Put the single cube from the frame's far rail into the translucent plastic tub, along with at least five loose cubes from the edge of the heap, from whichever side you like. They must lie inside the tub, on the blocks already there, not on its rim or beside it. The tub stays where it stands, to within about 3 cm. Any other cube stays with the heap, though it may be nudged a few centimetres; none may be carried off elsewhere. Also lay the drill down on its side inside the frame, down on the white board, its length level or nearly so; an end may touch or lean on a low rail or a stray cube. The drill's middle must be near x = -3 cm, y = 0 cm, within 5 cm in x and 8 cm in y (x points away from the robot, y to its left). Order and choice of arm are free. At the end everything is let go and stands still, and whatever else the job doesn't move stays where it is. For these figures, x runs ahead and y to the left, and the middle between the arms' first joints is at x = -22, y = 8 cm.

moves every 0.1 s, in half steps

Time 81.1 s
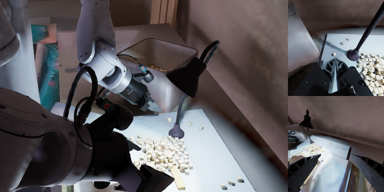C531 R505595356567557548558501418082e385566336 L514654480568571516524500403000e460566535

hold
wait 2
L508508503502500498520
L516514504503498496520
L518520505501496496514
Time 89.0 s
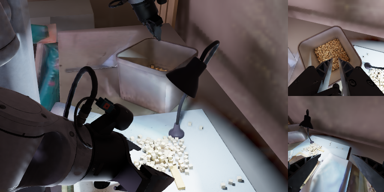C531 R505595356567557548558501418082e385566336 L514613519536591519539503408015e429539552

L512548342515570508500e603482463
L491564306512584512500e621488447
L459574286508592515500e625498434
L428576289506590517500e616510424
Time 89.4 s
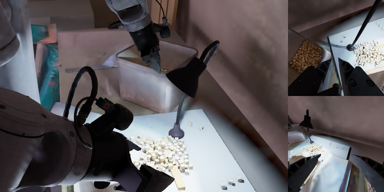C531 R505595356567557548558501418082e385566336 L511625481536593504482511402015e451537542

L409568310502580516500e602518424
L409552351500564514500e577520435
L437532410499540508500e547514456
L471514461499518504500e519506481
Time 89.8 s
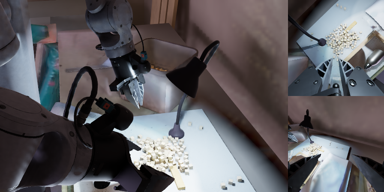C531 R505595356567557548558501418082e385566336 L497634456529595492446509416015e465540531

L491504493
hold
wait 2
L502514486498504502500e510506489
L512546449495514503500e536524461
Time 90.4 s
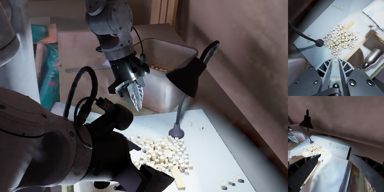C531 R505595356567557548558501418082e385566336 L497636453528595489443507418015e467541528

L515584411493526505500e562546424
L503608385493534507500e567560401
L489602387493532507500e555562401
L484570417495524505500e533546428
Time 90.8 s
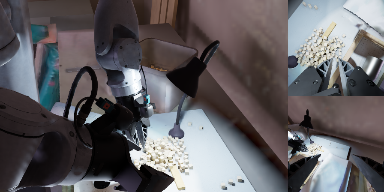C531 R505595356567557548558501418082e385566336 L498654432521595479427501432015e477551513

L491532464497510504500e513520468
L499510494
L502502502
hold
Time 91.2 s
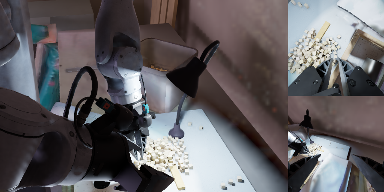C531 R505595356567557548558501418082e385566336 L497657429519595477425499434015e479553509

hold
L502508500500496500500
L503514496500490500500
L501518494502488500500
L499518494500488500500
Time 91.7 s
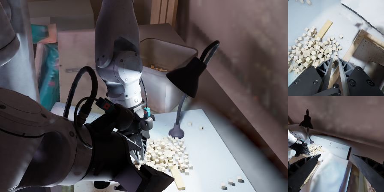C531 R505595356567557548558501418082e385566336 L498659429521596479430500429015e479555508

L503518492500494500500
L503522494
L503520494
L501518496
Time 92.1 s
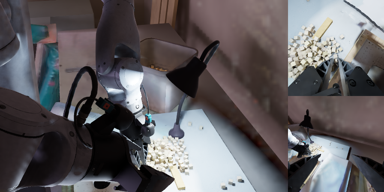C531 R505595356567557548558501418082e385566336 L499663428522596480431500427015e480558506

L500510498500500500485
L500504500500500500485
L500502500500500500493
L500502500500500500493
L500502500500500500493
L496476499
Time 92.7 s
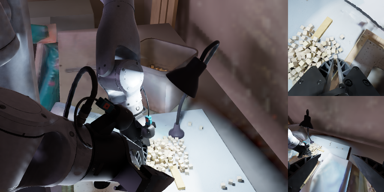C531 R505595356567557548558501418082e385566336 L499663427521596480431500427008e480557507

L494450499
L495430536498492500493
L497428576500484500493
L503430600502478500493
